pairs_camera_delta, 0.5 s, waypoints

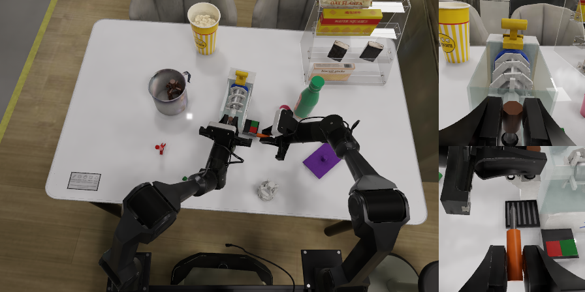R 144 -29 933, -74 6 67, 26 -89 37, 11. L 34 -81 942, 25 -81 53, 97 24 -9, 14. Camera 978, 1 -38 -92

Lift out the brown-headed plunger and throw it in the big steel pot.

R: position x=+0 y=+0 z=-1 rotation rx=+0.3 ry=-0.6 rz=-0.1 grip=-11 | L: position x=+2 y=-12 z=-32 rotation rx=+0.1 ry=+0.1 rz=-0.3 grip=-14
